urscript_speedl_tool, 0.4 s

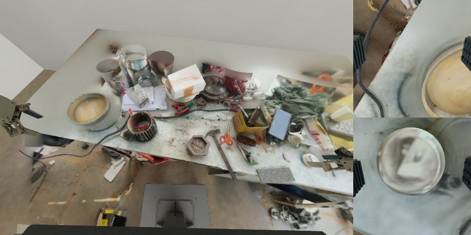R 634 536 67, -6 99 16, 94 0 34, 76. L -568 435 190, 0 100 0, -38 0 93, 75. Base. Head 0 62. Camera 572, 1 88 47, 100 -1 0

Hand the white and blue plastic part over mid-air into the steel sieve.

speedl(in_tool([0.001, -0.001, 0.025, 0.00, 0.00, 0.00]), a=5) # right
rq_move(0) # right
speedl(in_tool([0.000, 0.000, 0.000, 0.00, 0.00, 0.00]), a=5) # left
rq_move(0) # left
set_base([0.000, 0.000, 0.000])
set_head([0.00, 0.00])
